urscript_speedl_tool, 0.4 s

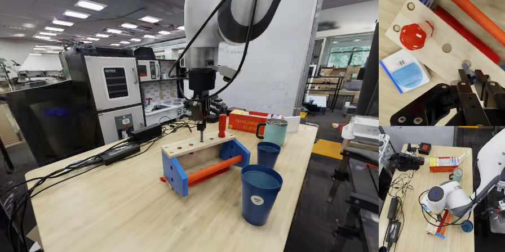R 36 168 462, 1 100 3, -37 3 -93, 16. Camera 342, -1 34 94, 100 1 0

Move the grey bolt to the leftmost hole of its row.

speedl(in_tool([-0.028, 0.031, -0.053, 0.00, -0.01, 0.00]), a=5)
rq_move(254)
